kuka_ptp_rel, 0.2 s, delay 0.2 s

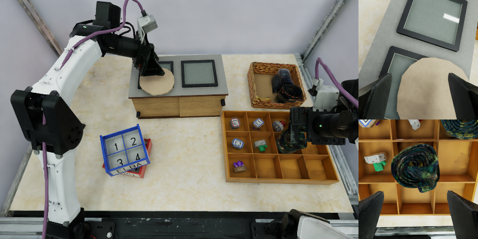R joints -16 69 57 -50 -7 -13, 260 -368 139, 47 -2 -88, -3 -100 0, 86. L joints -11 130 127 -47 54 34, 504 77 207, 21 -87 -45, -94 -30 15, 79. Camera -5 -5 709, 50 2 -87, 0 -100 -2

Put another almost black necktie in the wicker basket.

R: PTP_REL {A1 0.29, A2 1.29, A3 -1.73, A4 3.61, A5 0.19, A6 0.32}
R: GRIP(86.6)
L: PTP_REL {A1 0.03, A2 -0.51, A3 -2.51, A4 2.33, A5 -0.05, A6 0.16}
L: GRIP(80.3)
